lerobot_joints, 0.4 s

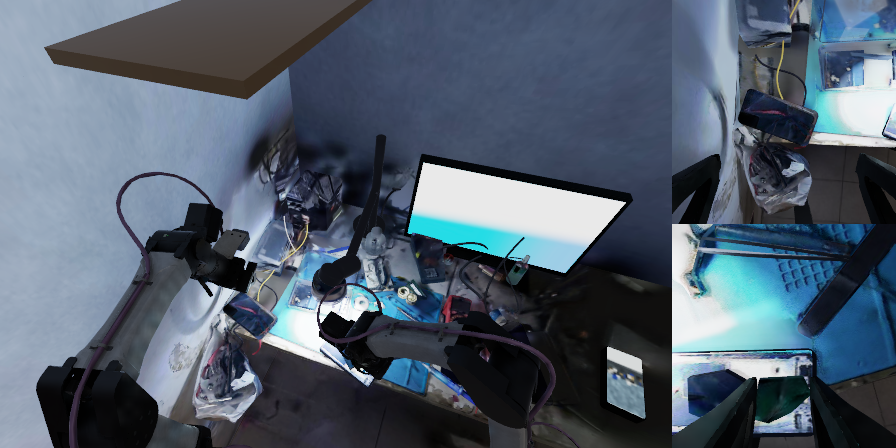R joints 56 111 69 -49 20 95, 232 -62 47, 27 -20 -94, -62 -79 -1, 34. L joints -4 86 83 -63 5 11, 343 275 240, 39 -11 -91, -26 -96 0, 89. Camera -95 20 879, 69 2 -72, 2 -100 -1
{"right_j1.pos": 56.5, "right_j2.pos": 111.0, "right_j3.pos": 69.4, "right_j4.pos": -49.2, "right_j5.pos": 19.6, "right_j6.pos": 94.6, "right_grip.pos": 38, "left_j1.pos": -3.6, "left_j2.pos": 85.7, "left_j3.pos": 82.6, "left_j4.pos": -63.3, "left_j5.pos": 4.7, "left_j6.pos": 10.8, "left_grip.pos": 100}

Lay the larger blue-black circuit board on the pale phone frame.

{"right_j1.pos": 56.3, "right_j2.pos": 113.4, "right_j3.pos": 67.2, "right_j4.pos": -45.0, "right_j5.pos": 19.6, "right_j6.pos": 92.8, "right_grip.pos": 17, "left_j1.pos": -3.6, "left_j2.pos": 85.7, "left_j3.pos": 82.6, "left_j4.pos": -63.3, "left_j5.pos": 4.7, "left_j6.pos": 10.8, "left_grip.pos": 100}
